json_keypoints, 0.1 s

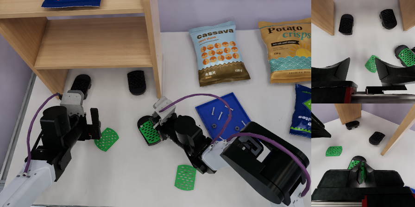R 341 74 58, 65 73 -21, 74 -67 -1, 6. L 316 290 84, 81 -3 -59, -5 -100 -1, 83. Camera -14 -12 852, 46 9 -88, 4 -100 -8
{"right": {"points": [262.5, -12.7, 83.0, 331.2, 83.3, 57.7, 350.8, 65.5, 57.4]}, "left": {"points": [218.7, 293.8, 154.6, 313.4, 238.2, 84.0, 318.2, 341.1, 84.5]}}

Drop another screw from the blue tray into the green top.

{"right": {"points": [262.5, -13.2, 77.4, 333.4, 80.2, 50.2, 348.2, 66.8, 50.1]}, "left": {"points": [218.7, 293.9, 154.6, 313.3, 238.2, 83.9, 318.2, 341.1, 84.4]}}
